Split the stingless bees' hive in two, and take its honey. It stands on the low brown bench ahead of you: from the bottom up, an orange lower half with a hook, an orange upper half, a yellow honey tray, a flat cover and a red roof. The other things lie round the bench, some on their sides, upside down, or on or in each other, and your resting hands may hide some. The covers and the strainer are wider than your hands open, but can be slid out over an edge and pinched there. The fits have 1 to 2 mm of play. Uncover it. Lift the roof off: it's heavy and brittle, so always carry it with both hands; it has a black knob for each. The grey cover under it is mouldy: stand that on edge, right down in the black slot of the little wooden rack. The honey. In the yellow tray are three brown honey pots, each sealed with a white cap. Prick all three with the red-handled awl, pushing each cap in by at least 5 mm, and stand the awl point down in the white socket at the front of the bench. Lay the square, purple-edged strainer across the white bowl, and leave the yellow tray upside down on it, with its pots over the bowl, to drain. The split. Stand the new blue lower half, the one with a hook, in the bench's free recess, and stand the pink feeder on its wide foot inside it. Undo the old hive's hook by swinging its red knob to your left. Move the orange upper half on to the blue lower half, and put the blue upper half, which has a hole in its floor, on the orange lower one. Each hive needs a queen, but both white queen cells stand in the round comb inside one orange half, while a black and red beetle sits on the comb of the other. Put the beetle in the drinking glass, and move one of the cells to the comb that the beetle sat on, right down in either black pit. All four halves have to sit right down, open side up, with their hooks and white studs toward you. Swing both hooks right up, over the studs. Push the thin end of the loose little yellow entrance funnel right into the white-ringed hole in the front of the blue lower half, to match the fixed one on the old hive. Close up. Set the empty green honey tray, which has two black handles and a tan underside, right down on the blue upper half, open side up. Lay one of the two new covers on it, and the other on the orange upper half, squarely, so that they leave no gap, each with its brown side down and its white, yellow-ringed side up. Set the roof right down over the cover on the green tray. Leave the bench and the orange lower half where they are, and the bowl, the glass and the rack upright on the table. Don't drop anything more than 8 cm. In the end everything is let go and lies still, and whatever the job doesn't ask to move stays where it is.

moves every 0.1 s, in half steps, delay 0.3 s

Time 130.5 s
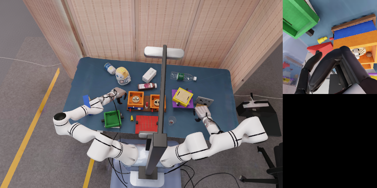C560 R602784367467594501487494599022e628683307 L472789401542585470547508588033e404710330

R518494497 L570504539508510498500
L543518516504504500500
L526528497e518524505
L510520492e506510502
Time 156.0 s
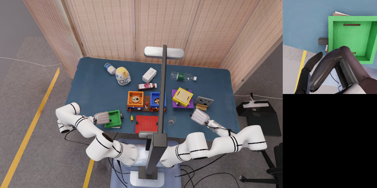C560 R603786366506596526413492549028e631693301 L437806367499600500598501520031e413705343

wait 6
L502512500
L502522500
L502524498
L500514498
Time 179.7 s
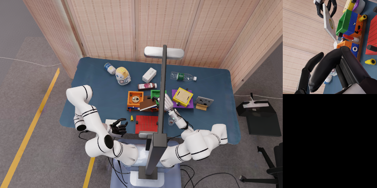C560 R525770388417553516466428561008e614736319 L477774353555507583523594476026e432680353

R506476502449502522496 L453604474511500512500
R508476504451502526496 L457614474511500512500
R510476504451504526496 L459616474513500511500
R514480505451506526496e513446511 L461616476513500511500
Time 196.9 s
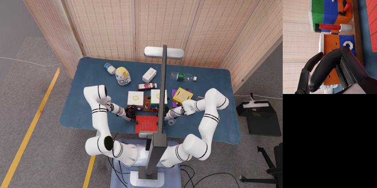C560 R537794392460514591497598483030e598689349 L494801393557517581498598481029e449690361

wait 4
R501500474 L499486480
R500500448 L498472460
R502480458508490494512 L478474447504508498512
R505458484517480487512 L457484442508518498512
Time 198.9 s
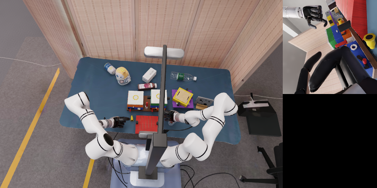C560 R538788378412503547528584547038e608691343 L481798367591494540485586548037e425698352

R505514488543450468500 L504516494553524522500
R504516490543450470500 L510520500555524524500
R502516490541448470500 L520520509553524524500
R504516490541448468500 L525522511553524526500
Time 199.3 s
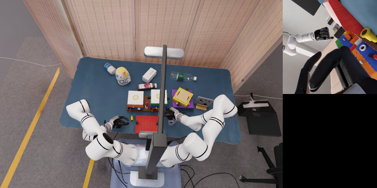C560 R539791374402517512520557579038e609695342 L480801363599498516488557581037e423713349

R502516490543448468500 L527522517553522528500e513560477
R500516490543448470500 L529522519553522528500e517556477
R500516490541448470500 L533514513531512515500
R502518490541448468500 L536508502508502502500
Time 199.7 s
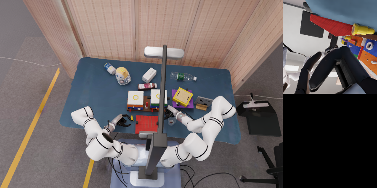C560 R540795372410541484495528596038e609699343 L484806365599516498499518598037e425726346

R501530484531460477500 L522504499
R503540480521474485500 L508502502
R493538480510488494500
R481528485
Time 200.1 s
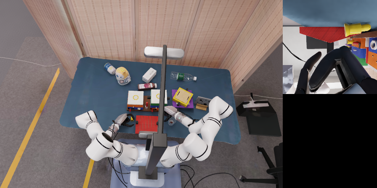C560 R541799370431566470463504593038e607702344 L490809366596526494506500600037e429733344

R486514493
R496504500
R502498504
hold
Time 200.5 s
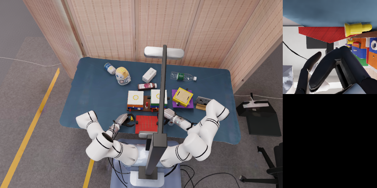C560 R539806366437571468455500589038e606710344 L490809366596526494506500600037e429734344

hold
R494506496 L510502498
R490514492 L518504497
R488514493498498500500 L520502497
R494508498 L512502499
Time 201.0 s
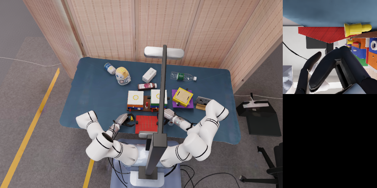C560 R539806366437571469455500589038e606711344 L491809366596526495505500600037e429734344

R494506498 L510502500
R492508496 L510502500
R492508496 L512502499
R494508496 L510502500
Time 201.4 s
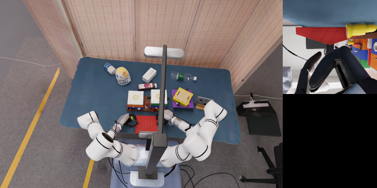C560 R537808365438571468455500589038e605713345 L494810366596526495505500600037e431735344

R494508496 L512502497
R496506498 L508502500
R498502500502500500460 L504500500500500500460
R500500502502500500460 L500500500500500500460
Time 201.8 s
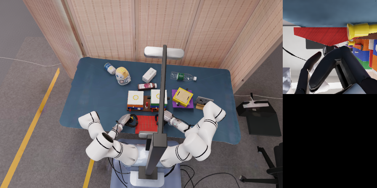C560 R535810364438571468454500589038e604715345 L496810366596526495505500600037e432736344

R500500500500500500487 L500500500500500500487
R500500500500500500487 L500500500500500500487
R500500500500500500487 L500500500500500500487
hold
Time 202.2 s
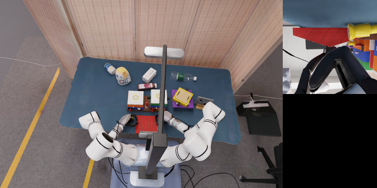C560 R535811364437571468455500589018e604716344 L496810366596526495505500600017e432736344

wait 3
R500488500 L500488500
R500476500 L500476500
R498452504 L500452502
R498434504 L498434502
R498420506 L500418506
R500414508 L500412506
R505412516 L505410514
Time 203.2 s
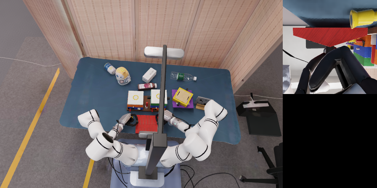C560 R535804364438571468455501589018e605710345 L497804365596526494506501600017e431732346

R507414522 L507412522
R514422537 L514418535e495424522
R520428547 L520426545e503420520
R527440559 L527438559
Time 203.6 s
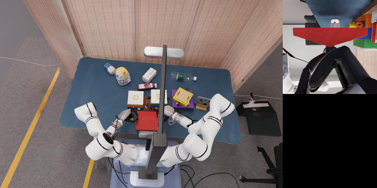C560 R536787365438571467454501589018e606693344 L497787367596526494506501600017e430719351

R531452569 L531448567
R533466575 L535464573
R537478576 L537474576
R538486578502498500490 L540484578
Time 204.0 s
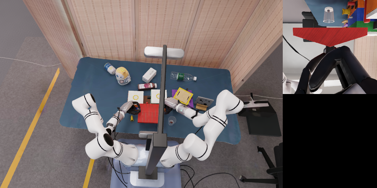C560 R540774375437570467455501589018e607676339 L502774377596526495505501600018e432704356

R538492578 L540488578502500500490
R538498578 L540494578
R538500578 L539496576
R535500571 L535496571
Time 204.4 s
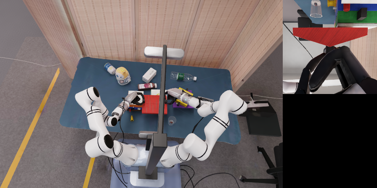C560 R548770391436570467455501589018e607673337 L509770393597526495505501600018e439692359

R533500563 L533498563
R519514533 L519512533
R506524510 L508524510
R500520496 L502520498
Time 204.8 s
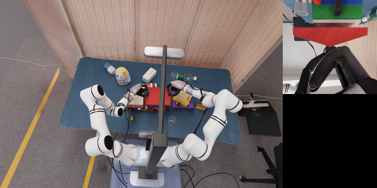C560 R555769406436570467455500589018e606677340 L517769408597526496505500600018e445690360

R498504500 L500504500e490510498
Le490506498
hold
hold
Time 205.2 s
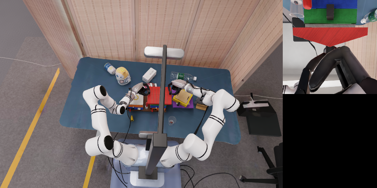C560 R557773409437571467454500589018e605680343 L518773410596526495505501600018e447692361

hold
R498506500 L498504500
R498512500 L498510500
R498516500 L498514500
R498510500 L500508500
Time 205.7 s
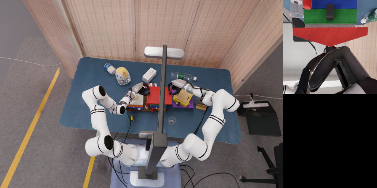C560 R557773409437571467454500589018e605681343 L518773410596526495505500600018e446693361

R500508500 L500508500
R500510500 L502510500
R500514500 L500512500
R500512500 L500512500
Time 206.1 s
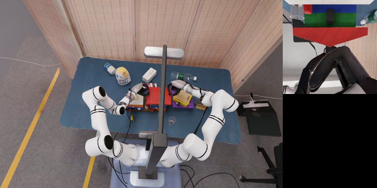C560 R556775409437571467454500589018e605683343 L518775411596526495505500600018e445695361

R500508498 L502506500
hold
hold
hold
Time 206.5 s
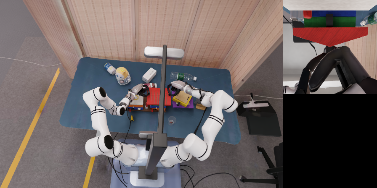C560 R556777409437571467454500589018e605684344 L518777411596526495505500600018e446697361

hold
R500502500500498500530 L500500500500498500530
R500500500500498500530 L500500500500498500530
R500500498500500500517 L500500500500500500518
R502502500500500500505 L500504498500500502506
hold
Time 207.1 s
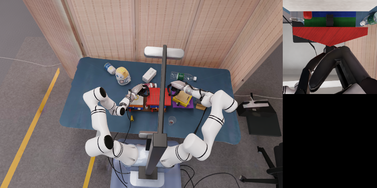C560 R556777409437571467454500589027e605685344 L518777411597526496504500600027e446697361

hold
hold
R520480509 L470492501
R539458518 L442484503
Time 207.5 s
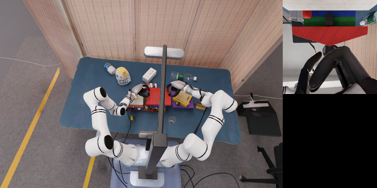C560 R556777409437571467453500589036e605685344 L518777411596526496504500600036e446697361

R540446504506500494500 L431490483517510517500
R529450479508500490500 L444500452534524535500
R546466450508504490500 L453500434540532540500
R569480433509506488500 L449498432542532542500
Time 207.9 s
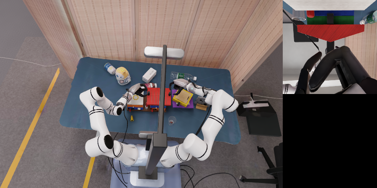C560 R561772411437571468454500589036e605681342 L512775410596528494507497600036e442695360

R582494416507508486500 L447502432542532544500
R582496412509508486500 L449508430542532542500
R582512412509508486500 L453524436542532542500
R580526414509508486500 L455540438542532542500
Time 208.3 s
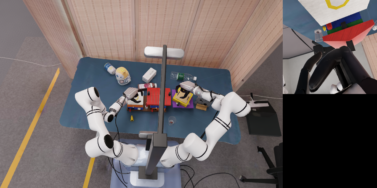C560 R572767399444579473455499589036e611671332 L502775397579559486535474590036e438693358

R574550419509508486500 L466558447540534542500e490558498
R571566423509506488500 L472572459540532542500
R565574423507506488500 L479578467542532542500
R567576425509506486500 L485582469540534542500
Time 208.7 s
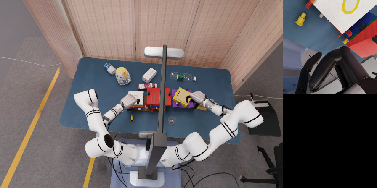C560 R589771381454587482458497591036e618669319 L493781384552585494566464566036e436699358

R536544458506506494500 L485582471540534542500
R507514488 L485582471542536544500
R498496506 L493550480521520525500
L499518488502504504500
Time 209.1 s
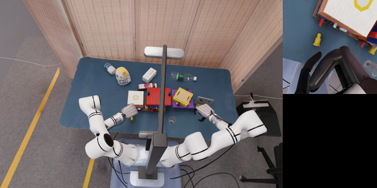C560 R603785366463592488461496592036e625679313 L489797378522596515589474536036e438712357

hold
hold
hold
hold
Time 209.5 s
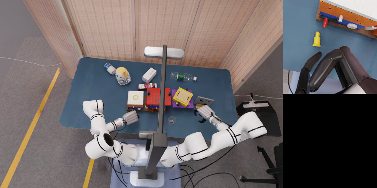C560 R603786365463592489462495592036e626681312 L488805375510596526596484522036e440720356

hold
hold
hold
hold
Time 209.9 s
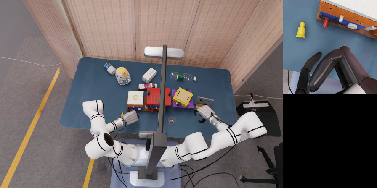C560 R603786365462592489462495592036e626681312 L487805375510596527596483522036e440720356

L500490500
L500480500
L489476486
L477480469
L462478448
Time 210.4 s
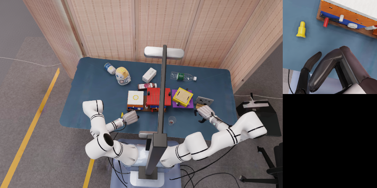C560 R603786365463592489462495592036e626681312 L487804374510596526596484522036e439720356

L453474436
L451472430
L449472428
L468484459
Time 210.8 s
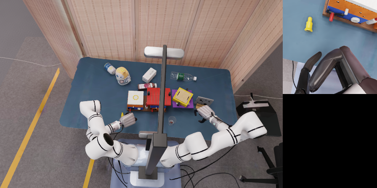C560 R603786365463592489462495592036e626681312 L482799366511596527596483521036e435719354

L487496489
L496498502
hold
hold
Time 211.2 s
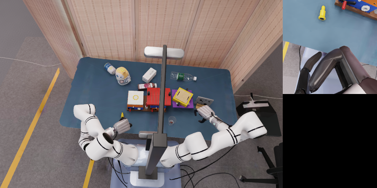C560 R603786365463592489462495592036e626681312 L475795355511596527596483522036e428721350

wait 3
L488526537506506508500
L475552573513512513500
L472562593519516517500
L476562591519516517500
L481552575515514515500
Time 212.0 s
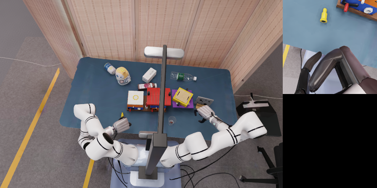C560 R603786365463592489462495592036e626681312 L473798360508596528597486520036e429721351

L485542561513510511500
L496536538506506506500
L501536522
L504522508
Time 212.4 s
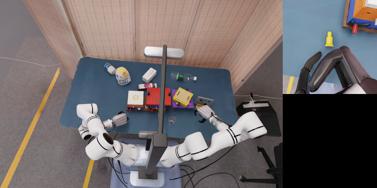C560 R603786365463592489462495592036e626681312 L467810377501593537599495510036e432723351

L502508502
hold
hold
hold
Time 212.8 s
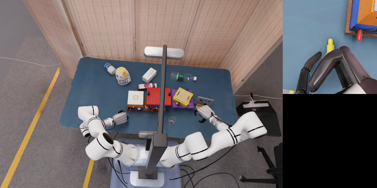C560 R603786365463592489462495592037e626681312 L466815381500592539600497508036e432727350

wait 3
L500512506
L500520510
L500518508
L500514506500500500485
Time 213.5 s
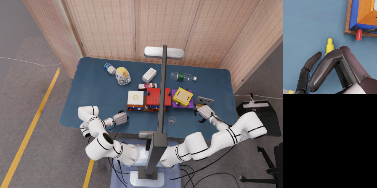C560 R603786365463592489462495592037e626681312 L467816381500592539600496508036e433727350

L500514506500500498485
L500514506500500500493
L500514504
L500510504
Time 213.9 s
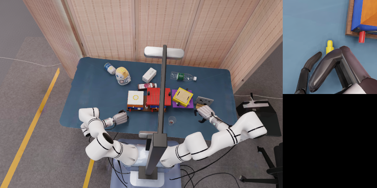C560 R603786365463592489462495592037e626681312 L467819383500592539600496508032e433730348

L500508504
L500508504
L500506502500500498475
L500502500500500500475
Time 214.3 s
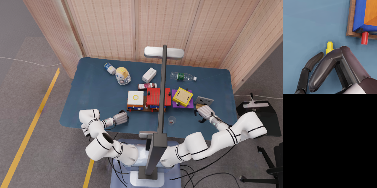C560 R603786365463592489462495592037e626681312 L467822384500592539600497508028e433732347

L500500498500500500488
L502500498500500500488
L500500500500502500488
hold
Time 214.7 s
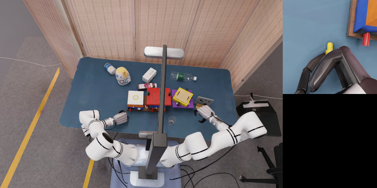C560 R603786365463592489462495592037e626681312 L467822384500592539600496508017e433733346

hold
hold
hold
L500470498
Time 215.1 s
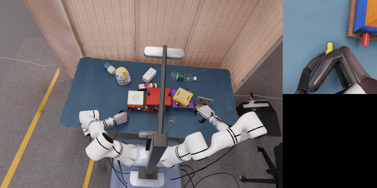C560 R603786365463592489462495592037e626681312 L467822384501592539600496508017e433733347

L500440500
L522432505504502498490
L542442502506504500490
L576460497508506500490
L598470498510508498490
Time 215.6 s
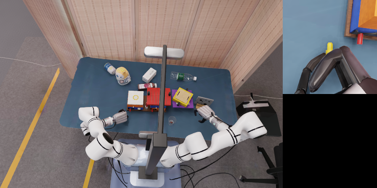C560 R603786365463592489462495592037e626681312 L467816383501592539600496507017e434727350

L612494491508510498490
L612510491508510498490
L592528492506508498490
L570538495506506498490
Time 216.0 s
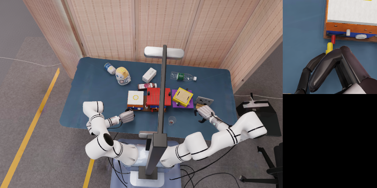C560 R603786365463592489462495592037e626681312 L483808383502589546600497502017e441723355

L537524514
L513506529
L501498528
L501496514
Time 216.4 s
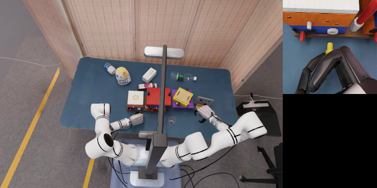C560 R603786365463592489462495592037e626681312 L499814382505587549600496497017e449728355

L502498504
L502498504
L502496504
L502496504
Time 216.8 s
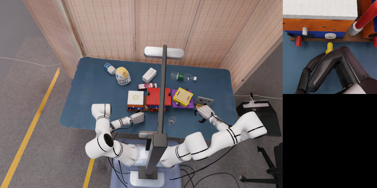C560 R603786365463592489462495592037e626681312 L500814385506587550600496496017e450729355

L500498504
hold
hold
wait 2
L500500508
